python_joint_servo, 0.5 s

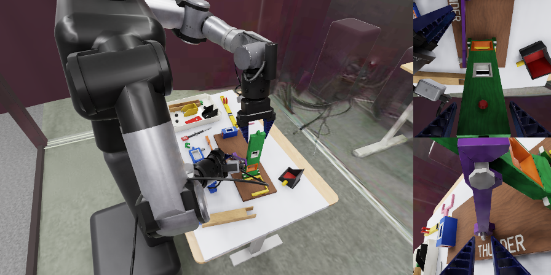R joints -10 -38 72 -88 85 38 89, 304 -78 56, 84 38 -39, -7 -64 -77, 21. L joints -83 17 -69 -71 81 69 -65, 357 -141 219, -3 -27 -96, 100 -10 0, 65. Camera -19 -605 821, 26 64 -72, 92 -38 0
right.servo_j([-0.178, -0.664, 1.258, -1.532, 1.479, 0.670, 1.552])
right.gripper.move(0.021)
left.servo_j([-1.455, 0.292, -1.206, -1.238, 1.421, 1.204, -1.139])
left.gripper.move(0.065)

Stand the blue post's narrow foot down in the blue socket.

right.servo_j([-0.125, -0.839, 1.213, -1.852, 1.291, 0.673, 1.326])
left.servo_j([-1.465, 0.434, -1.138, -1.254, 1.510, 1.261, -0.897])
left.gripper.move(0.067)
